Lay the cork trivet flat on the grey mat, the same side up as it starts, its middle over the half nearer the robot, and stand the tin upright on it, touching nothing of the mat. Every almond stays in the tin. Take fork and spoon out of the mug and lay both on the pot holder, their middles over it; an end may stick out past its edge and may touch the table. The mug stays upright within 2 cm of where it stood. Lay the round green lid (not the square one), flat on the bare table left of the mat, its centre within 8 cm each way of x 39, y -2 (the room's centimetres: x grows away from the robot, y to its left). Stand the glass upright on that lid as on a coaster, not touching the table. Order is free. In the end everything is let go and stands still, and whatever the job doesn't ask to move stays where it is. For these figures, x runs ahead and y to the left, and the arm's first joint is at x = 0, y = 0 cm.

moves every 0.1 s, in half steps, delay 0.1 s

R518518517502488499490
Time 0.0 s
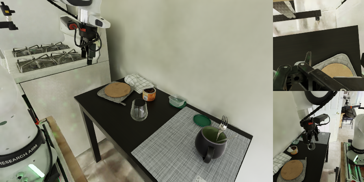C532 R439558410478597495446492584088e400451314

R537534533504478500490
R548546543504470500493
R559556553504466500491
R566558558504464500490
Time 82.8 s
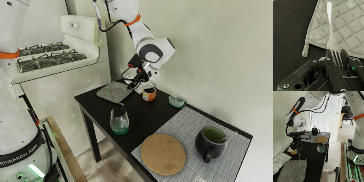C532 R488604430443579521529496596023e458475354

R434534557500522514490
R446528545500518512490
R458538535501516509490
R471542525501514506490
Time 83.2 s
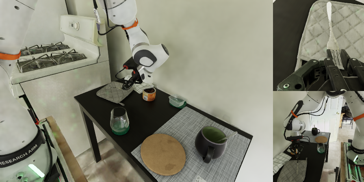C532 R480609437439576524536499593023e459478357

R479544520502512503490
R483542518502512503490
R485534518502510503490
R488526519504508502490
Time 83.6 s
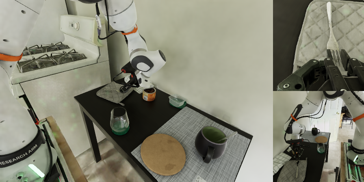C532 R477615439438574525539501592023e461482359

R493522516503508501490
R498518515504506500490
R498518513504506500490
R498518513504506500490
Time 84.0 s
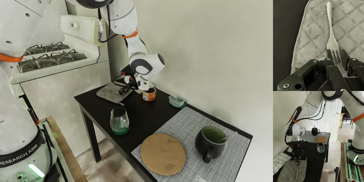C532 R476619439437574526540502592023e462484360

R498518513503506498490
R498514513505504497490
R498508513505504497490
R500504512505504497518
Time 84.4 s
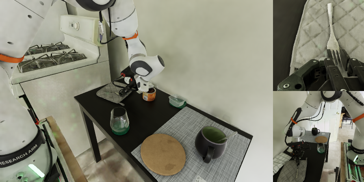C532 R476621440437573526540503591022e463485361

R500502512505504497518
R500502512505504497518
R497502507504502500510
R494502501
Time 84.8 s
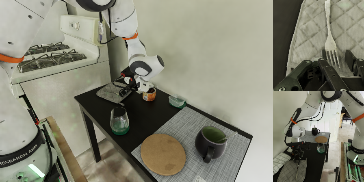C532 R476621441438574527541501591040e463486361

R496500498
R498500497
R499498494
R500498496
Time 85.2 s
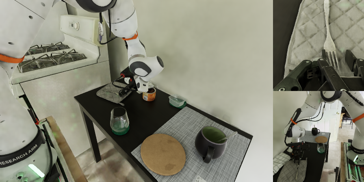C532 R476622442438573528542500591040e463486361

R500496496
R501496497
R501496497
R499496498
R499496498
R499496498
hold
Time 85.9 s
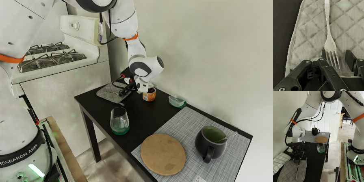C532 R476621441438573528542500591040e463486361

hold
hold
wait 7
R510456496500496496500
R517410494499494491500
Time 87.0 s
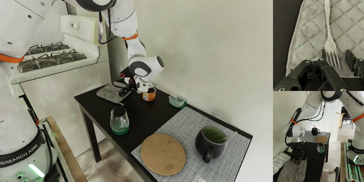C532 R476621441438573528542500591040e463485360

R544396484497482480500
R565396472495474470500
R578420463491468463500
R584444460490466461500
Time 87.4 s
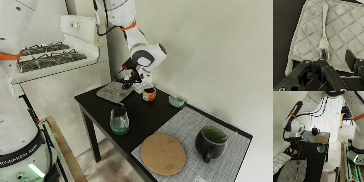C532 R483608440444579525533494594040e458478357

R556472473492474472500
R560482479492474472495
R570486480493470469495
R588488479493464462495
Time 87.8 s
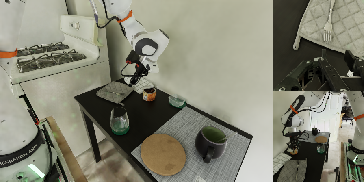C532 R493601435455588515520493598037e454473355

R596486481495462458500
R599488481497460457500
R599490481496460455500
R595496483495462458500
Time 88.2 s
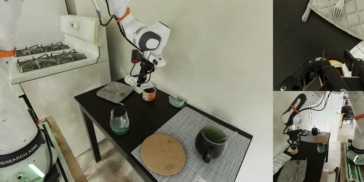C532 R504599431469595508503493600034e453472355

R588500486496466463500
R573502488496470467500
R557512493496476474500
R543520494496482479500
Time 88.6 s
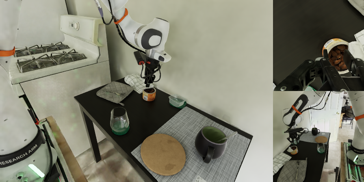C532 R516598428486599503485495599034e452472355

R533526496497484483500
R528528499496486486500
R526528500497488488500
R525526503498490489500
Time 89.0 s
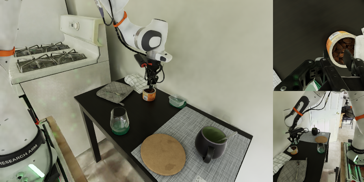C532 R521600426494600501478497597034e452472355

R525526503498490489500
R525526503498490489500
R522524505496490490500
R518520506497492492500
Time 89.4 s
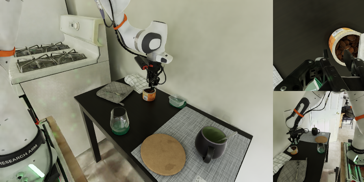C532 R523602425497600502475498597034e452472356

R514516508497494495500
R512514509497496495500
R512514509497496495500
R512512509497496495500
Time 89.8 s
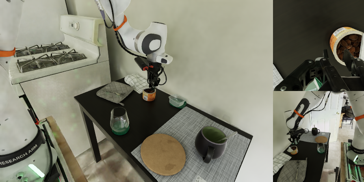C532 R524603425499600501474499596034e453473356

R511512510
R508508509
R509504506
R508500505
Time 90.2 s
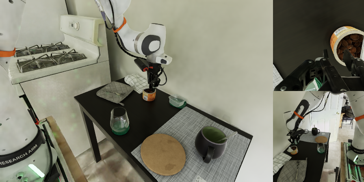C532 R525604426500600500472500596034e453474357

R506498501
hold
hold
R496500498
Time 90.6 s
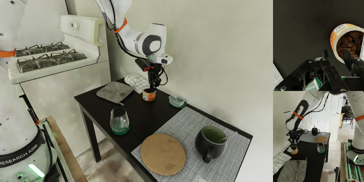C532 R526604426501600500472500596034e453474358

R496500498
R496500498
R496500498
R496500498
R496500498
R496500498
R496500498
R496500498
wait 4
R495520503
R493540507
R493552507
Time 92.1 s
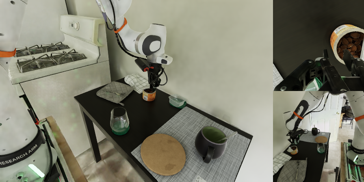C532 R526605426501600500472500596034e453474358

R498558508
R504550510
R506540510
R509524511
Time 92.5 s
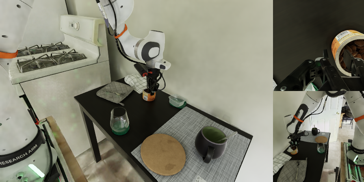C532 R524613425499600498472501596034e455477360

R509512511
R510504513
R510500513
R510500513503500498466
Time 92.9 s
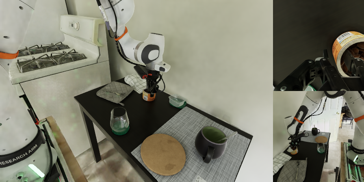C532 R523615425499600498472501596034e456478361

R510500513503500498466
R509500511503500498470
R505502509503500498480
R504504502502500499490
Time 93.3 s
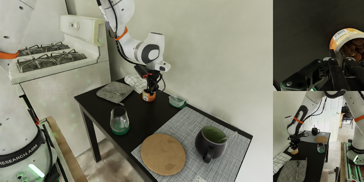C532 R524614427500600500472500596010e456479361

R501504502500500500491
R501504502500500500491
R501504502500500500491
R501504502
R501504502
R501504502
R501504502
R501490502
R501474502
R500444500
R500414500
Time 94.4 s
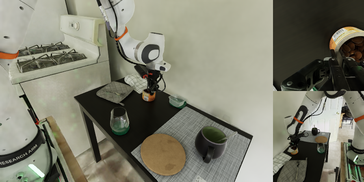C532 R525614427500600500472500596010e456479361

R495418496
R489430490
R484450486
R483466484
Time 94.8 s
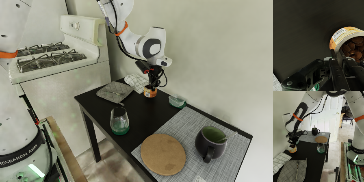C532 R527608429502600501472499596010e455477360

R483472484
R484474486
R488478488
R490486492
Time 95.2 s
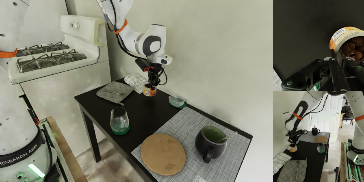C532 R526605428501600500472500596010e453475359

R494496494
R498502497
R500506500
R504506502
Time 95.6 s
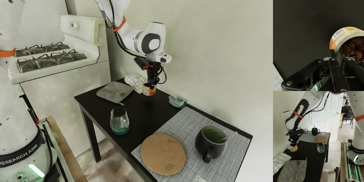C532 R524603426500600499472501596010e452473358

R505504504
R506502506
R506502506
R506502506
R506502506
R506502506
R506502506
R505502504
R505502504
R504504502
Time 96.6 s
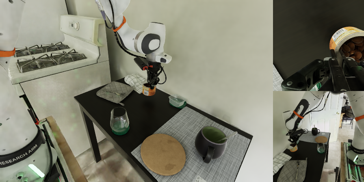C532 R524603427500600500472500596010e452473358

R502504503
R501504502
hold
hold
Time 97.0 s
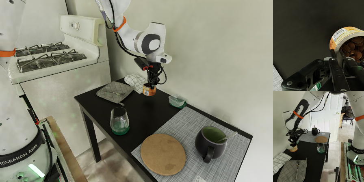C532 R525604427500600500472500596010e452474358

hold
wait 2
R502498468
R503496440
R504494411
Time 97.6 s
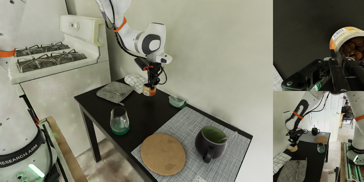C532 R525604426500600500472500596010e453474358

R497492422
R491486414
R486482410
R484480397
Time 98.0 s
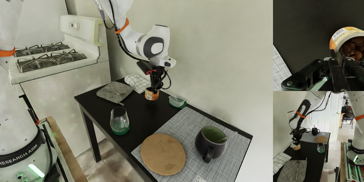C532 R528605416500600499472501596010e453472354

R482482417
R481480413
R482480410
R483482400
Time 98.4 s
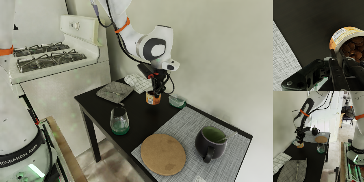C532 R529604404500600499472501596010e451468350

R481484420
R482482417
R481482413
R482482403
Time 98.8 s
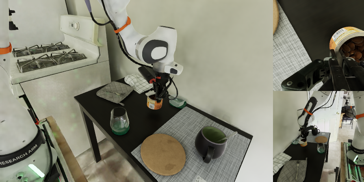C532 R529604393500600499472501596010e450466345

R482484422
R483482419
R483482416
R483482405
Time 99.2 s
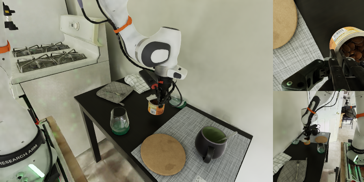C532 R530603381500600499472501596010e449463341

R483484423
R484482421
R483482419
R484482409
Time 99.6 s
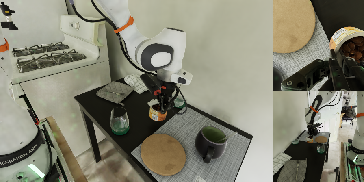C532 R531603370500600499472501596010e447461337

R484484428
R483484423
R484484421
R484484409
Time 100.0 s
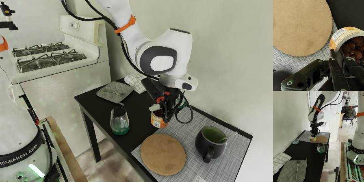C532 R531602358500600499472501596010e446460333

R484484428
R484484425
R483484423
R484484413
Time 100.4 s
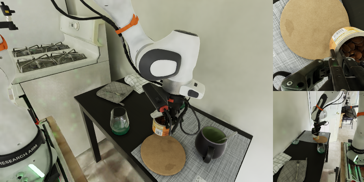C532 R532601347500600499472501596010e445459330

R484484432
R485496430
R485504434
R485512434
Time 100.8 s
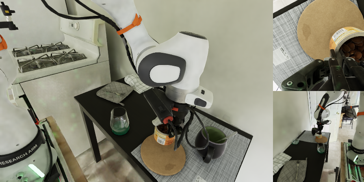C532 R532601335500600499473501596010e445458327

R485510446
R488522465
R488530484
R490536495
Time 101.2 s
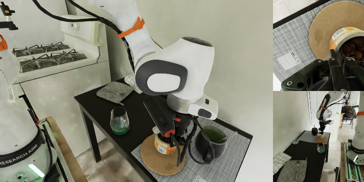C532 R532603328500600500473500596010e446459325

R489538497
R492532498
R492526498
R491522501
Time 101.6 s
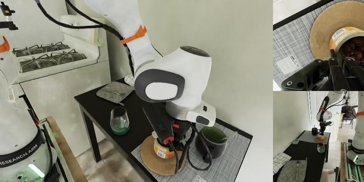C532 R531608327500600499472501596010e449460326

R492520503
R493520504
R493516504
R494512501
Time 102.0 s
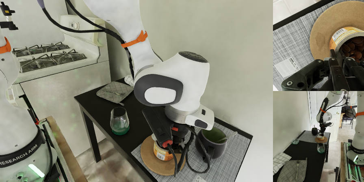C532 R531611327500600499472501596010e451461327

R494506501
R494504501503498501521
R494504501503498501521
R494504501503500501520
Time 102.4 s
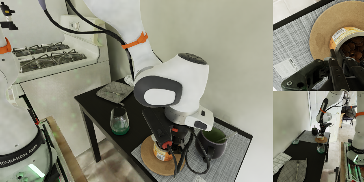C532 R531612327500600500472501596015e451462327

R494502501503500501511
R494502501
R494502501
R496502500
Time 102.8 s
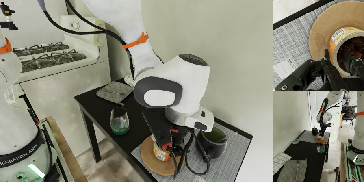C532 R531612327500600501472499596031e452462326

R496500500
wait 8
R504452500499502498500
R510404501499506498500
R537380498498520497500
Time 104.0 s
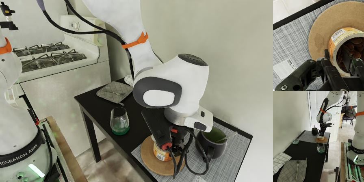C532 R531611327501600501472499596031e450461326

R560372498498536497500
R576392498495544496500
R582420496493548497500
R566454497493540500500
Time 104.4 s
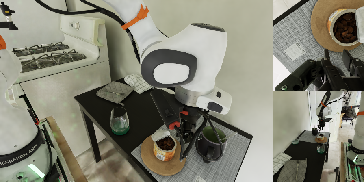C532 R540593327505600502487499599031e443457324

R570470495493542500505
R578476494493544500505
R570484492491536501500
R579486491491540501500
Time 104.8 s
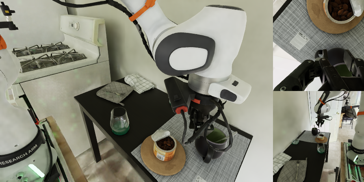C532 R549586328509600501507498600036e444458324

R586486491491544501500
R572490491491536501500
R581490490491540501500
R588492490490544499500
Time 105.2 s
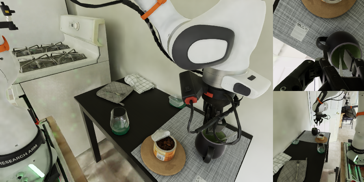C532 R559583328512599499525498597036e449460326

R572496491491536501500
R575498491491536501505
R570500492491536501505
R570500492491536501500
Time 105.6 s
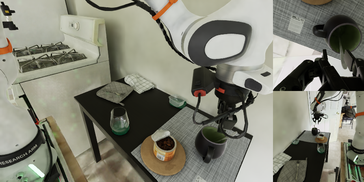C532 R569581327514599497542497591039e454463328

R555502494489528502500
R548506494490524504500
R543506494490522504500
R541506494492522503500
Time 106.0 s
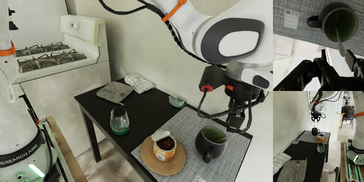C532 R576580327515599495553497584041e458466330

R538506493492520503500
R534506493492518503500
R529508494492516503500
R527508495492516503500
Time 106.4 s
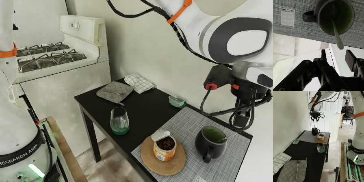C532 R581579327515599493560496580041e461469331

R526506496493516504500
R521506496493512504500
R515506498493508504500
R511508498493506504500
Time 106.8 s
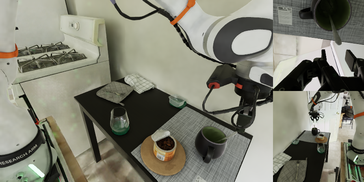C532 R583579327516598492564496577041e462470332

R506508499493506504500
R505508497494506506500
R505508497494506506500
R505506497493504504500
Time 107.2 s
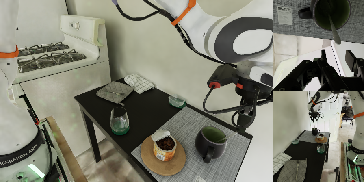C532 R584579327515598491564497576041e463471332

R505506497495502503500
R502504496
R501502494
R500498496
